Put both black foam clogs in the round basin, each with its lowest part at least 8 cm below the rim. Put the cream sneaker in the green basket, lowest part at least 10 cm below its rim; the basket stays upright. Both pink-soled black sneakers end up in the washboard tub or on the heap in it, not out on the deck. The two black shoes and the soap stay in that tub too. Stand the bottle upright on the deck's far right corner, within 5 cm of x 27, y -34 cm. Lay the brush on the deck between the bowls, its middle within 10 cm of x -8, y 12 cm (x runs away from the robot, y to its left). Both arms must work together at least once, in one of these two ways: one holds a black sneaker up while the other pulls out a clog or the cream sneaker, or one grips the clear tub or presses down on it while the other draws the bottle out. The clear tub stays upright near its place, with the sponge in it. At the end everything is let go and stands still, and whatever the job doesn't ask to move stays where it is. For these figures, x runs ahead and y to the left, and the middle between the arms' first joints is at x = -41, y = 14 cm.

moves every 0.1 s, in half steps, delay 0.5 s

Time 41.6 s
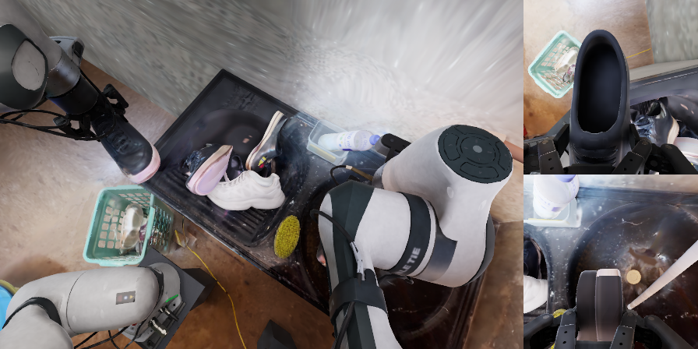C569 R561647283510599510585496447045e519551166 L401640330500600500572500569077e416554212

R539588519500500509490
R540588521499500507490
R541588520499500507490
R541590520499500507490
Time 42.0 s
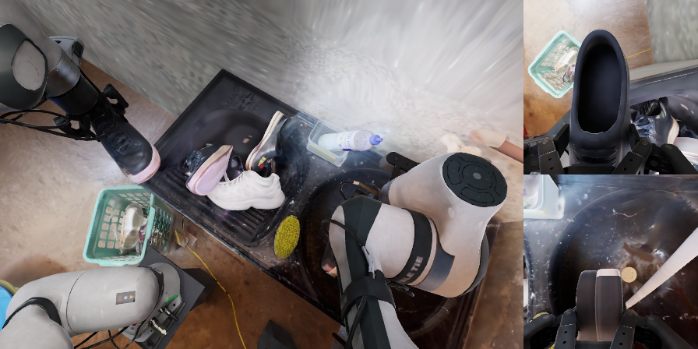C569 R566658279509599508584497446045e521551168 L401640330500600500572500569077e416554212

R543588519499500507490
R544590521499502507490
R545592523
R544590525500502504490
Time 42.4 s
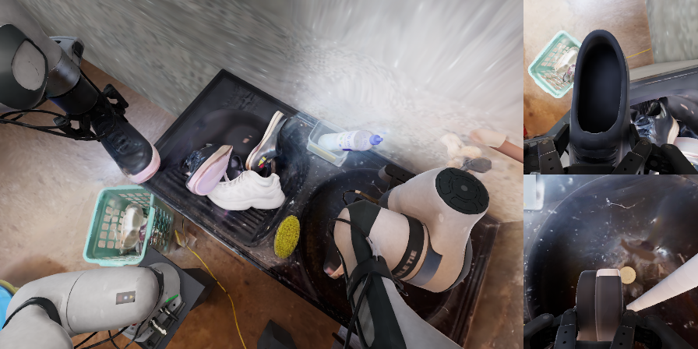C569 R571671277506600505584497446045e524552176 L401640330500600500572500569077e416554212

R546592532500500504490
R547592538499500505490
R548590544
R550592552499502503490
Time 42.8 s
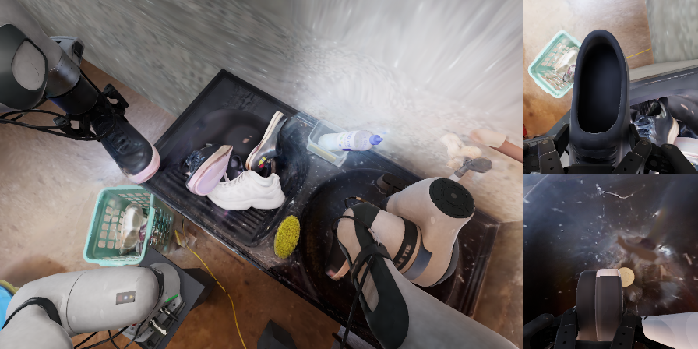C569 R575685276504600503584498446045e529554185 L401640330500600500572500569077e416554212

R549594555499502503490
R544590553
R539586549
R531580542
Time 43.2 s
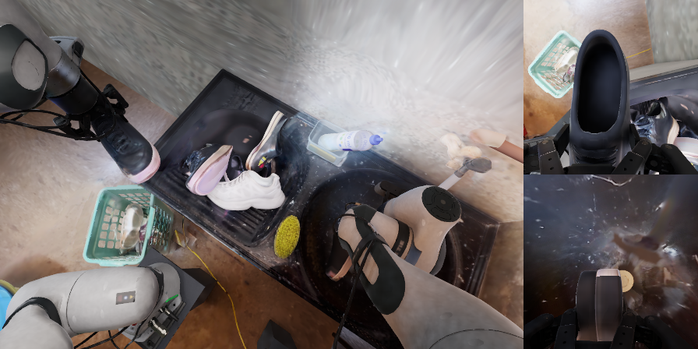C569 R579698275502600501585499447045e534557194 L401640330500600500572500569077e416554212

R523574537
R518556527
R513546518
R509538508498500504531
